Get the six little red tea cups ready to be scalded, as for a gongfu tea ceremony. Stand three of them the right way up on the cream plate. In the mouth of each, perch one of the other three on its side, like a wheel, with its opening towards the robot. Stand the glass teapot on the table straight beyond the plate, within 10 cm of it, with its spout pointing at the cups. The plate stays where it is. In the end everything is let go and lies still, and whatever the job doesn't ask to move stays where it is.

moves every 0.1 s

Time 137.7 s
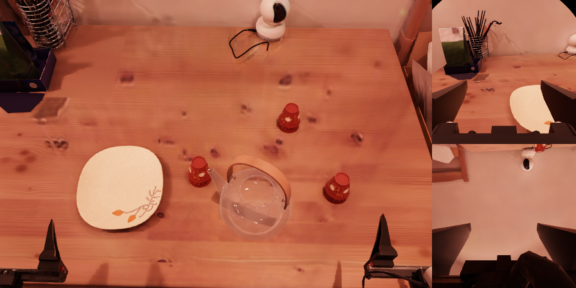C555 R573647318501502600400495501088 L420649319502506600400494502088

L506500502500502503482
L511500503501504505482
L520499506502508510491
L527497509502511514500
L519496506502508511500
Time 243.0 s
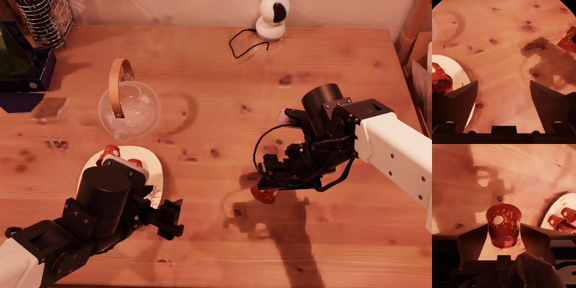C555 R519666341446584503418449474043 L476658334546562563415511552062

R466483486490494512490 L525486482510516493500
R466482486490494512490 L525486483510516493500
R469484486490494511490 L523487484509514493500
R478488489492496508490 L517490489506510494500
R483490491494497507490 L514494494504507496500
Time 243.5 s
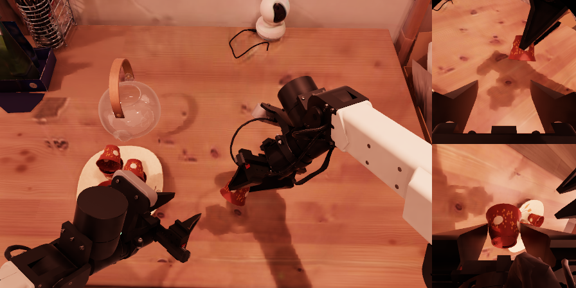C555 R506660337435575489429434475043 L485655328563550560427511568062

R484490492495497507490 L512496498503505497500
R484491492495497507490 L512498499503505498500
R487492493495497505490 L510498499502504498500
R489493494496498504490 L509498498502504498500
R492495495496498503490 L506498498501503498500
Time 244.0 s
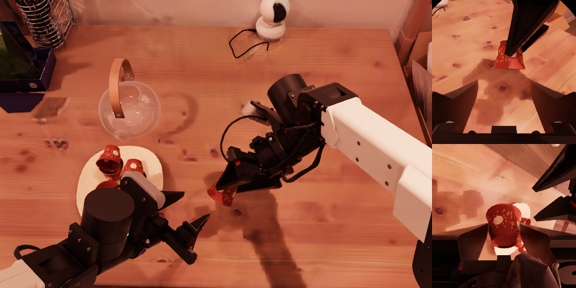C555 R500657335430570484434429476043 L489655328566547558430510571062

R493495495497498503490 L506499500
R493495495497499504490 L506500501
R491494495497498504490 L507500502
R491494495497498504490 L508498503
R494496496497499503490 L506496502
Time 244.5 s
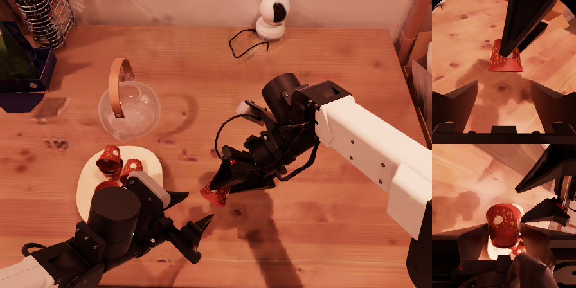C555 R498655334428567481437426476043 L490657329566548558431510571062

R496497497497499502490 L504495500
R498497497 L503495500
R498498497 L503495500
R498498497 L503495499
R498498497 L503495499
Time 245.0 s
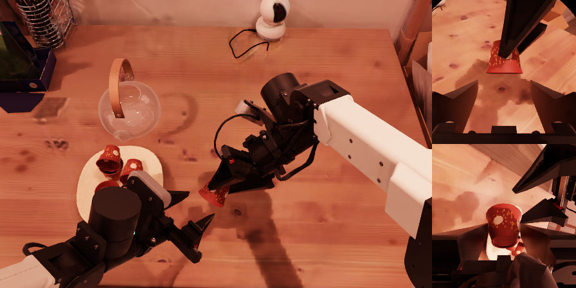C555 R497655334428566480438425477043 L490656329567547558431510572062

R499498498 L503496499
L502498500
hold
hold
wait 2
L504503504500500500509
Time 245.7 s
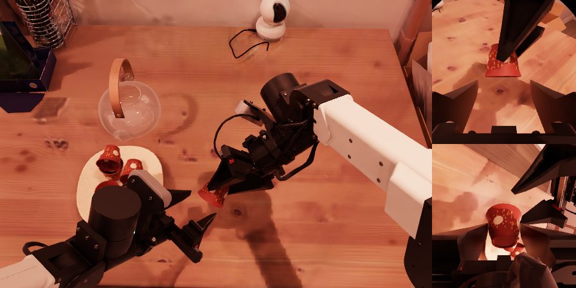C555 R497655334427565479438424478043 L491655329568546557432511572062

L507504507500500500509
L507504507500500500505
L504502504
L503502503
L504502504
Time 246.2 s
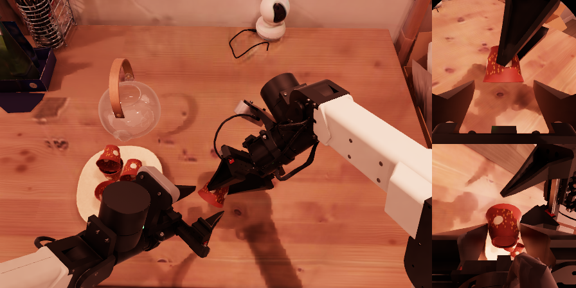C555 R497655334427565479439424478043 L494657331568546557432511572070

L505503505
L505503505
L505503505
L503501503
hold
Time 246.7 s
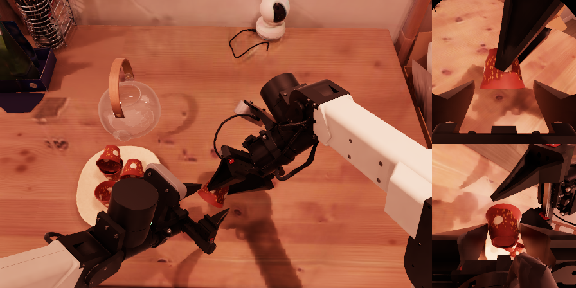C555 R497655334427565479439424478043 L496659333568546556432511573070

hold
hold
hold
L499500501501499500468
L499500502501499500468
L499501501500500500482
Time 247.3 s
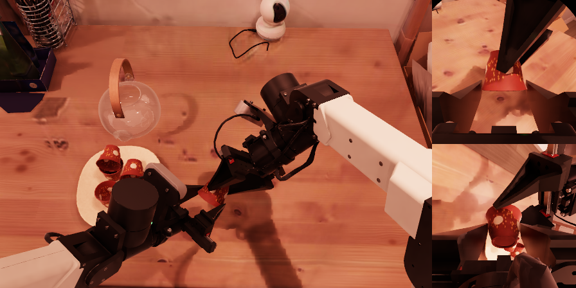C555 R497655333427565479438424478043 L496658333568546558432510572052

L499502500500500500488
L499502500500500500488
L499501500500500500488
hold
hold
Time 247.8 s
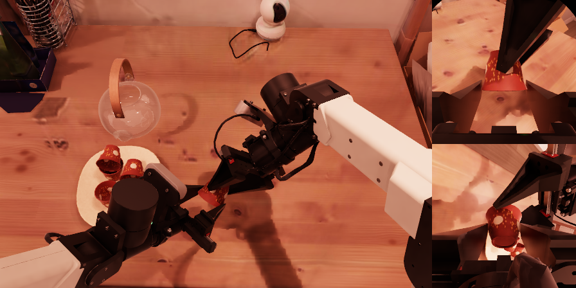C555 R497655334427565479438424478043 L496658333568546558432510572052

R500500500500500500528
R499500500500500500528
R506495502501500500519 L500501499
R511491504
R513491503 L495503498499499500490
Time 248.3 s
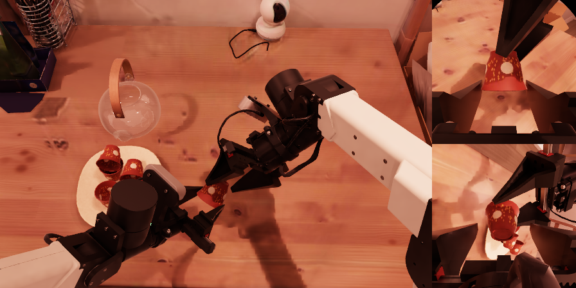C555 R499653335427565479439424478069 L495659333567546558431511572052

R511493500 L491505497499498501490
R507496498 L480507502495493503490
R504497498 L472508506492489505490
R504498498 L465508509490486506490
R504499498 L464507510489485507490
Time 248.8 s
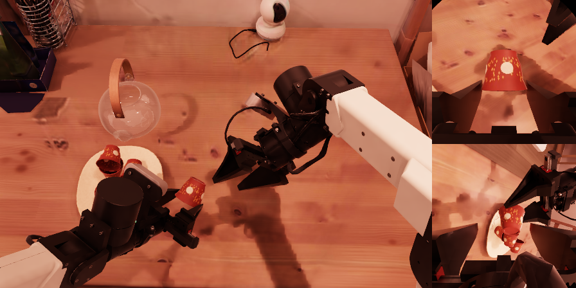C555 R501651335427565479439424478069 L484662335556556561422512561052

R504499498 L463504511489485507490
R504499498 L462504510488484507490
R504499498 L461504510488484507490
R504500498 L461504509488484507490
R504500497 L462504509488485508490
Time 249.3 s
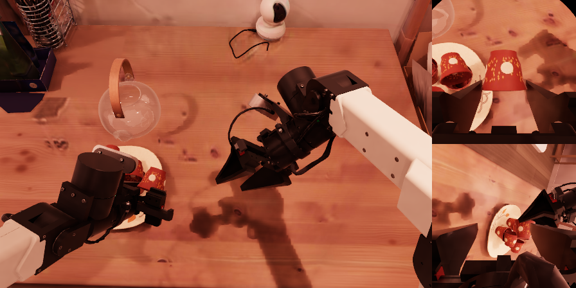C555 R503651334427565479439424478069 L466663340534572561408511538052

R504500497 L462504508488485508490
R504499498 L462507508488485508490
R504499498 L462509508489485507490
R504499498 L465512506490486507490
R503499498 L471511505492488506490
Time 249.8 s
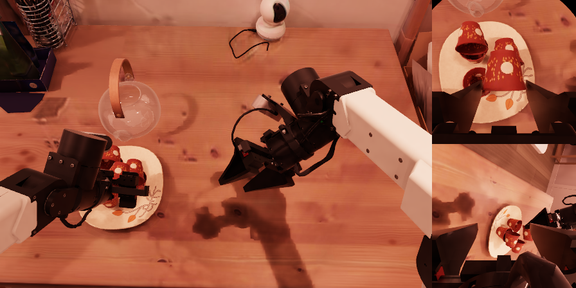C555 R504651334427565479439424478069 L450667345512584553401505515052

R503500498 L477510504493490505490
R503500498 L487505503496494503490
R503499498 L490505502497496502490
R502499498 L491507502498496502490
R502499498 L491507502498496502490
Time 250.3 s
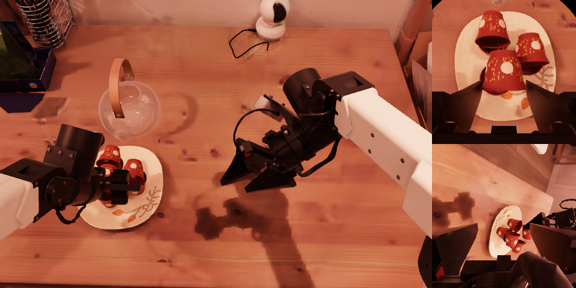C555 R505651333427565479439424478069 L444670346505587548400502507052

R502500498 L492506502498496502490
R502499498 L492505502498497501490
R502499499 L494503502
R502500499 L497504501
R502500499 L499505501500499501490
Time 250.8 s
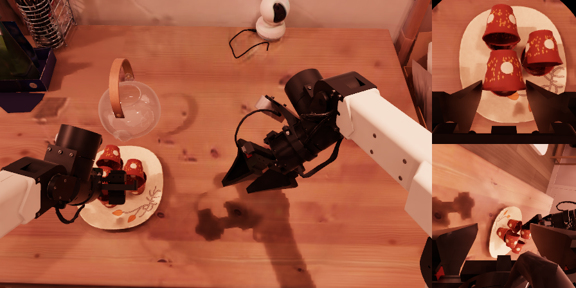C555 R505651333427565479439424478069 L442673346502589546400501503052

R502500499 L499507501
L499505500
L499502500
hold
hold
hold
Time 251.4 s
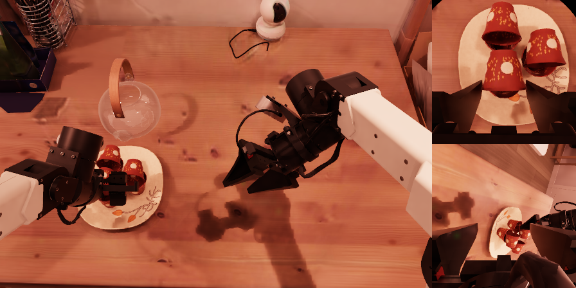C555 R506651333427565479439424478069 L442675347502589546400500503052

hold
hold
hold
L500503500501500500490
L500506500503499500490
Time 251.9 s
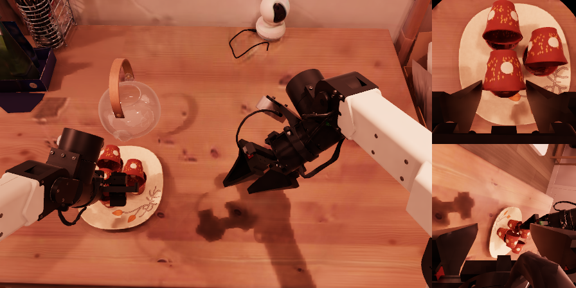C555 R506651333427565479439424478069 L442676346501589546400500502052

L500506501504499500490
L500504503
L500504503
L500503501
hold
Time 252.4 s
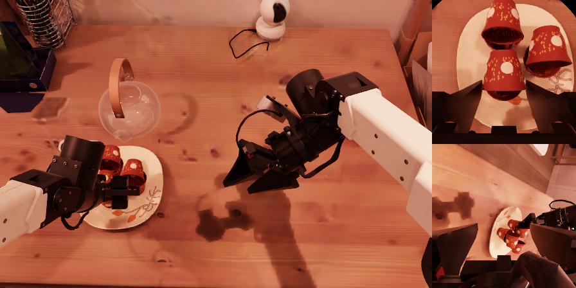C555 R506651333427565479439424478069 L442678347501587550400500502052

hold
hold
L500500499499500500514
L500500499499500500511
L500500499500500500507
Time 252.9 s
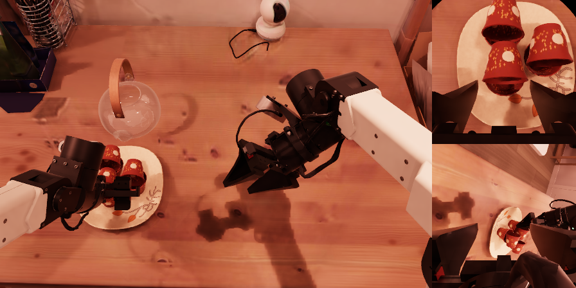C555 R506651333427565479439424478069 L442678347500587549400500502062

hold
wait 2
L500497501
L500494501
L500484500
L499475499
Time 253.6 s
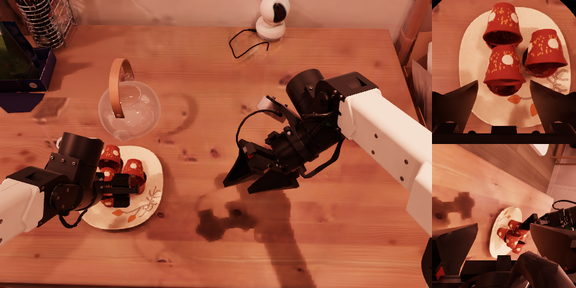C555 R506651333427565479439424478069 L442674347501587550400500502062

L492475495
L485481492
L476489488
L472493487
L469498485
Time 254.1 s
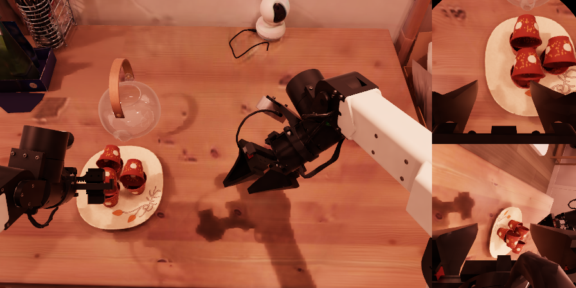C555 R506651333427565479439424478069 L433666344499586551400500500062

L469499485498502500500
L469498486
L469497485499503500500
L470497485499503500500
L474498487499503500500
